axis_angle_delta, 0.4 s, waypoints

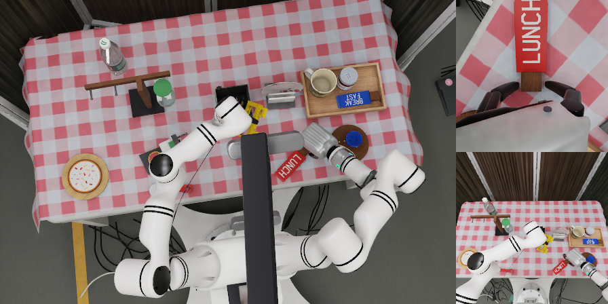R 316 -255 20, -9 12 -99, 79 61 0, 37, tips 2 71 130, 4 129 137, -8 89 82, -26 88 79, -46 93 78. L 401 -79 178, -24 -78 -58, 45 44 -78, 62, tips -3 56 133, -3 136 141, 9 85 83, 27 86 78, 45 93 75. Camera 37 37 1814, 17 -2 -99, -14 -99 0

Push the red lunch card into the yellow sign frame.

right position: -0.1 0.1 -0.8; rotation: 0.30 0.06 -0.95 0.2; gripper: 4.4; thumb: 0.0 0.1 0.0; index: 0.0 -0.1 0.0; middle: 0.0 0.0 0.0; little: 0.0 0.0 0.0
left position: 0.0 0.0 0.0; rotation: 0.33 0.88 0.35 0.1; gripper: 1.7; thumb: 0.0 0.0 0.0; index: 0.0 0.0 0.0
